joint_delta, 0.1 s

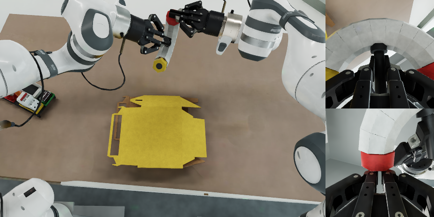R joints 15 16 2 -103 106 114 48, 645 3 354, 21 98 2, -96 21 -17, 8. L joints 43 16 -78 -111 -44 145 -58, 591 18 282, 20 -78 -59, 82 -20 53, 17. Camera 8 1 965, 43 2 -90, 7 -100 2

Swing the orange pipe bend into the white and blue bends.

R498531496510495492486501 L552467450506454497526483
